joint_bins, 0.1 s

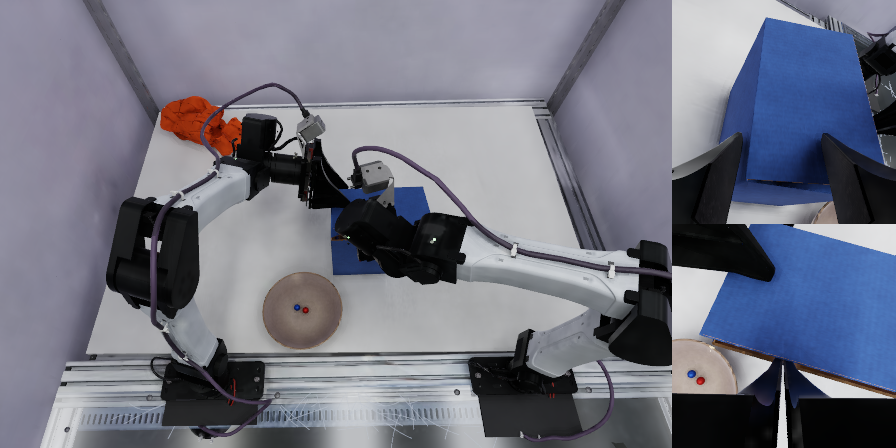R joints 66 85 72 -38 38 36, 227 0 197, 76 22 -61, 28 -96 0, 0. L joints -17 101 67 -4 73 8, 324 39 190, -5 -99 -16, -88 -3 48, 65. Camera -137 47 855, 50 1 -86, -1 -100 -2

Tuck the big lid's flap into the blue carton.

128 128 127 128 128 128 0 128 127 126 131 127 129 196
